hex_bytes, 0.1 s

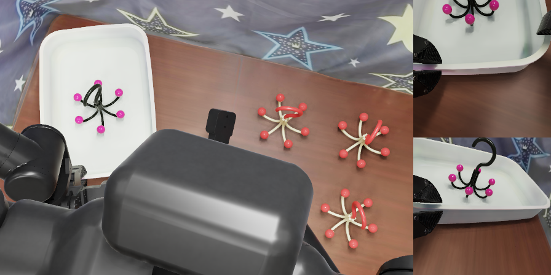R -109 1101 234, -61 65 45, 74 66 6, 11. L -274 1107 161, -3 94 35, 8 35 -93, 9. Camera 1179, 0 98 22, 100 0 0

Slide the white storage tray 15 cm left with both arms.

7F778787C800800800FFF75B7CB814800800800FFF
